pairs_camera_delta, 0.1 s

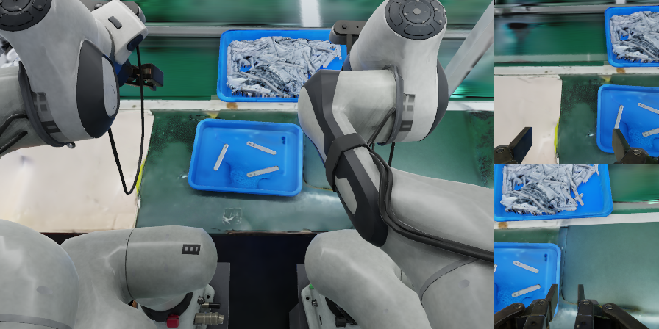R 206 -139 747, 5 10 99, 100 4 -5, 26. L -231 -159 696, 1 1 100, 100 1 -1, 88. Camera 923, -1 -47 -88

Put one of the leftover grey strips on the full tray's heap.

R: position x=-66 y=+16 z=+59 rotation rx=-4.9 ry=+0.7 rz=+4.2 grip=+1
